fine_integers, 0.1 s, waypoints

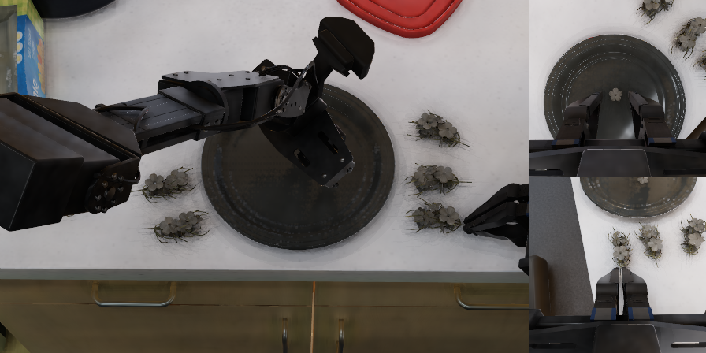R 398 -188 18, 16 73 -67, 97 -22 -1, 3. L 489 -14 36, 31 -30 -90, -79 -61 -7, 37. Camera -1 -1 852, 48 5 -88, 3 -100 -4
39838,-18785,1767,-19403,-15426,-8591,312,48863,-1374,3648,26297,-13136,6325,3686

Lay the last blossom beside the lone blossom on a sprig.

39828,-18807,1809,-19391,-15453,-8576,0,48774,-1035,3100,26365,-13075,6224,3742
